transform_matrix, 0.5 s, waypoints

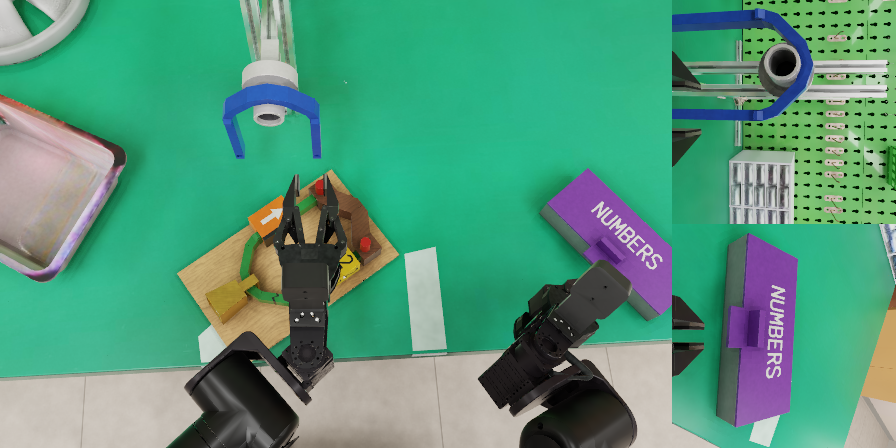R 412 -335 66, 53 -59 -62, -75 -67 0, 10. L 540 22 168, 100 -3 0, -3 -100 1, 31. Camera 207 4 978, 33 -1 -94, -4 -100 0
right matrix: 0.408 -0.746 0.527 0.412 -0.460 -0.666 -0.587 -0.335 0.788 -0.003 -0.615 0.066; gripper: 0.010
left matrix: 0.002 -0.034 0.999 0.540 0.008 -0.999 -0.034 0.022 1.000 0.008 -0.002 0.168; gripper: 0.031

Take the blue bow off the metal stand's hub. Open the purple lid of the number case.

right matrix: 0.344 -0.768 0.539 0.426 -0.417 -0.640 -0.645 -0.343 0.841 -0.003 -0.541 0.047
left matrix: -0.012 -0.034 0.999 0.568 0.009 -0.999 -0.034 0.020 1.000 0.008 0.012 0.173; gripper: 0.030
